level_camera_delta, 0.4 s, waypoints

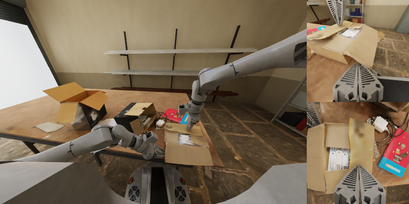R 256 464 481, 2 99 14, 14 -14 98, 0. L 68 542 339, 72 68 15, 20 0 -98, 0. Base. Camera 566, 0 45 89, 100 0 0

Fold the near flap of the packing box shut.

R503502500500500500501 L507498501500500499500 B500500500
